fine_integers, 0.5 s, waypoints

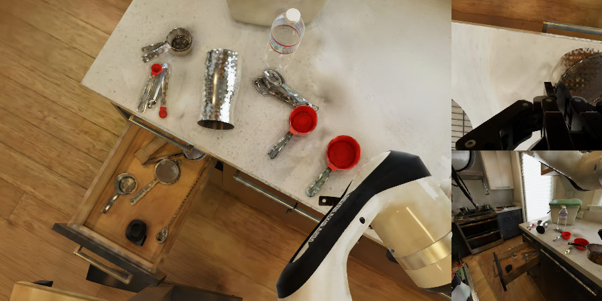R 491 -498 98, -1 -1 -100, 13 99 -1, 5. Camera 384 -175 884, 19 4 -98, 23 -97 1
49078,-49759,9792,-2088,-31256,222,489

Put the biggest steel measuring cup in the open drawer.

49321,-49534,10283,-2113,-31340,92,0
